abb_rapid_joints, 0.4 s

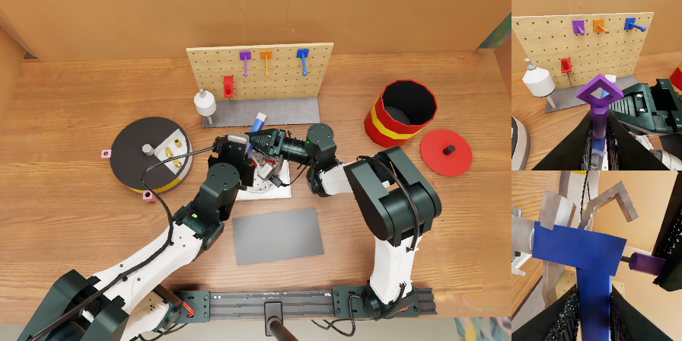R joints 21 123 49 67 -49 -109, 397 39 117, 34 94 -8, -19 15 97, 28. L joints -35 81 31 29 -18 -7, 356 59 168, 90 -26 -34, -28 -96 1, 14. Camera 68 26 801, 34 0 -94, -3 -100 -1
T_ROB_R: MoveAbsJ [21.4,123.4,49.4,67.0,-49.1,-108.6], vmax, fine, tool0;
T_ROB_R: g_MoveTo 28.0;
T_ROB_L: MoveAbsJ [-35.4,80.9,31.0,29.0,-18.1,-7.3], vmax, fine, tool0;
T_ROB_L: g_MoveTo 13.8;

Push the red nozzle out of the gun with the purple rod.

T_ROB_R: MoveAbsJ [21.6,123.4,49.5,67.1,-49.1,-108.6], vmax, fine, tool0;
T_ROB_R: g_MoveTo 0.0;
T_ROB_L: MoveAbsJ [-35.6,76.3,35.2,22.0,-18.4,-7.2], vmax, fine, tool0;
T_ROB_L: g_MoveTo 10.6;
